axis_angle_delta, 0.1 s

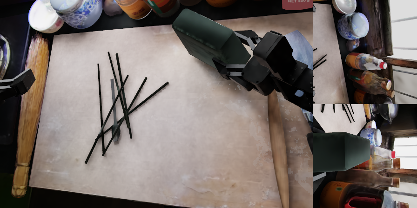R 421 -71 108, 56 79 -25, 81 -58 1, 59. L 352 327 255, 76 -24 -60, -26 -96 6, 107. Camera 144 -195 735, 23 39 -89, 9 -92 -37

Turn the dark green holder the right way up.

right position: -0.3 2.6 2.7; rotation: -0.48 0.39 -0.79 4.5; gripper: 1.8
left position: -0.1 0.2 -0.1; rotation: 0.92 0.38 0.05 0.5
